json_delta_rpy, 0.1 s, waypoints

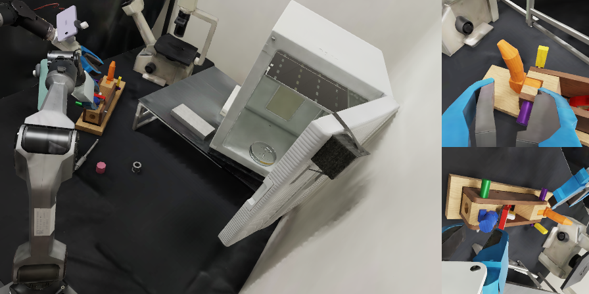R 449 61 160, 57 29 -77, 51 61 61, 41. L 619 210 123, 67 -54 -52, -64 -77 -3, 46. Camera -174 -509 867, 74 13 -66, 47 -80 37

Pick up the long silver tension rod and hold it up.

{"right": {"position": {"x": -0.5, "y": 0.1, "z": -0.3}, "rotation": {"roll": 0.0, "pitch": 0.5, "yaw": 0.3}}, "left": {"position": {"x": 0.3, "y": -3.2, "z": 8.6}, "rotation": {"roll": -0.9, "pitch": -0.8, "yaw": 0.2}}}
